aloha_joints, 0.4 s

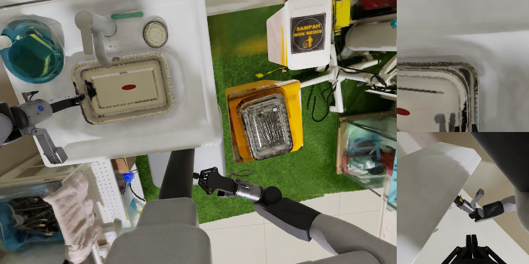R joints 27 82 -115 -117 -102 48 -37, 132 -95 88, 41 91 0, -65 29 70, 0. L joints -100 54 129 -89 30 -46 -34, 410 254 16, 3 -18 -98, -3 98 -18, 19. Camera 508 -149 747, -33 4 -94, -10 -99 -1
[-1.750, 0.934, 2.245, -1.562, 0.529, -0.794, -0.589, 0.27, 0.472, 1.435, -2.014, -2.050, -1.780, 0.845, -0.645, 0.00]

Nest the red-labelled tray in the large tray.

[-1.768, 0.964, 2.212, -1.576, 0.498, -0.836, -0.643, 0.27, 0.472, 1.435, -2.014, -2.050, -1.780, 0.845, -0.645, 0.00]
